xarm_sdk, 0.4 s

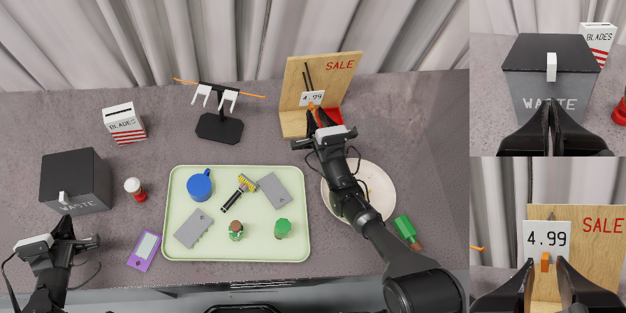R 470 -206 184, 98 19 7, 19 -98 2, 21. L 240 385 117, 92 17 -34, 18 -98 -1, 0. Camera 17 -8 848, 46 0 -89, -3 -100 -2
right.set_servo_cartesian([469.9, -206.1, 183.9, 12.8, -85.6, 178.0])
right.set_gripper_position(182)
left.set_servo_cartesian([240.1, 385.5, 117.0, -179.1, -69.9, 9.4])
left.set_gripper_position(0)

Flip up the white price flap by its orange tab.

right.set_servo_cartesian([485.8, -203.0, 177.2, 16.2, -87.1, 174.6])
left.set_servo_cartesian([240.1, 385.6, 117.0, -179.0, -69.9, 9.4])
